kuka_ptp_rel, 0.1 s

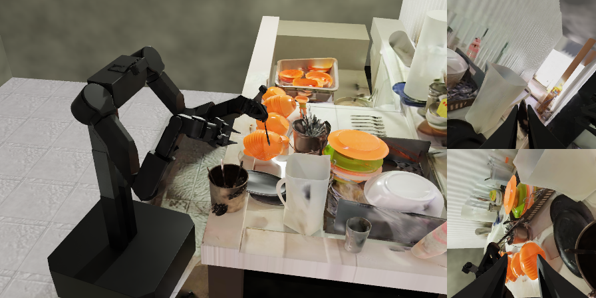R joints -48 14 24 -116 -88 -80 38, 524 -76 290, 74 54 -41, -14 -47 -87, 35. L joints 32 -12 -5 90 66 -13 -38, 577 127 284, 73 -66 17, -63 -56 54, 11. Camera 965 -1397 1189, -29 77 -56, 94 35 0

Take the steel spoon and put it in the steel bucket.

R: PTP_REL {A1 -0.62, A2 1.96, A3 3.30, A4 -0.79, A5 0.47, A6 1.43, A7 0.26}
R: GRIP(36.3)
L: PTP_REL {A1 0.89, A2 -1.18, A3 0.00, A4 0.43, A5 -1.70, A6 3.14, A7 -1.87}
L: GRIP(0.0)
